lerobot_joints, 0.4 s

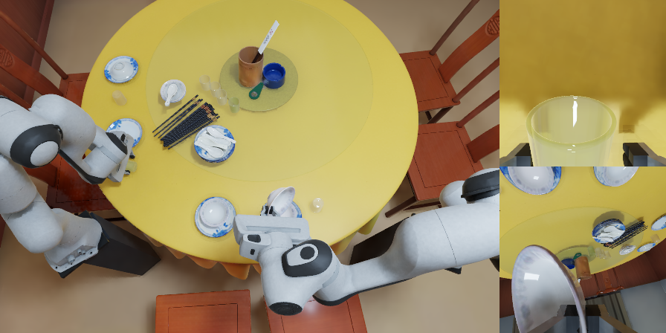R joints 56 17 -23 -100 -56 98 -7, 7 -44 399, 88 10 -46, 0 98 20, 4. L joints 2 18 12 -156 -85 165 12, 301 526 28, -4 -22 -97, 99 -12 -1, 61. Camera -225 -5 1264, 39 2 -92, 1 -100 -1
{"right_j1.pos": 56.5, "right_j2.pos": 17.0, "right_j3.pos": -23.4, "right_j4.pos": -100.3, "right_j5.pos": -55.9, "right_j6.pos": 98.4, "right_j7.pos": -6.9, "right_grip.pos": 5, "left_j1.pos": 2.3, "left_j2.pos": 17.7, "left_j3.pos": 12.3, "left_j4.pos": -156.0, "left_j5.pos": -85.1, "left_j6.pos": 164.6, "left_j7.pos": 11.8, "left_grip.pos": 78}

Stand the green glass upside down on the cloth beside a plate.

{"right_j1.pos": 62.1, "right_j2.pos": 8.9, "right_j3.pos": -22.4, "right_j4.pos": -107.2, "right_j5.pos": -65.2, "right_j6.pos": 95.5, "right_j7.pos": 6.4, "right_grip.pos": 0, "left_j1.pos": -12.8, "left_j2.pos": 17.1, "left_j3.pos": 20.5, "left_j4.pos": -160.6, "left_j5.pos": -56.8, "left_j6.pos": 173.3, "left_j7.pos": -23.1, "left_grip.pos": 79}
